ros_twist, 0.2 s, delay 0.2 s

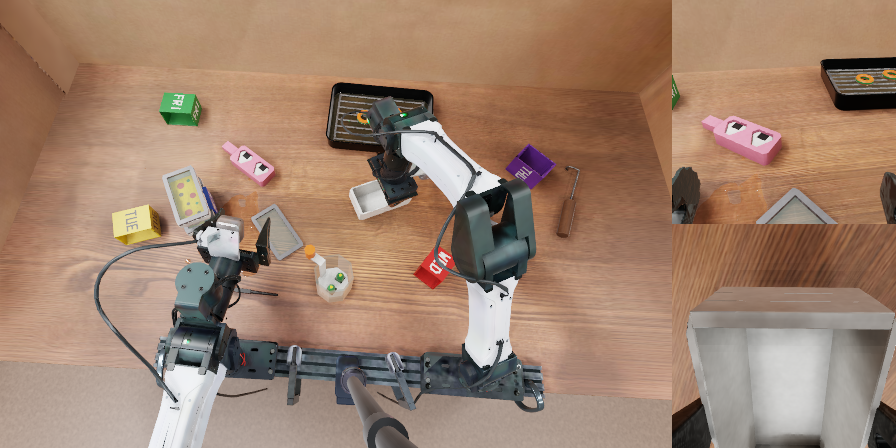R 382 -70 72, 0 0 -100, -91 -41 0, 70. L 247 220 171, 97 -15 -18, -15 -99 1, 90. Camera -19 39 858, 37 1 -93, 6 -100 1

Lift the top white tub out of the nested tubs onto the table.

right_twist: {linear: {x: 0.015, y: 0.009, z: 0.072}, angular: {x: -0.01, y: 0.02, z: 0.00}}
right_gripper: {position: 0.030}
left_twist: {linear: {x: 0.065, y: -0.131, z: 0.047}, angular: {x: 0.28, y: 0.40, z: -0.51}}
left_gripper: {position: 0.089}
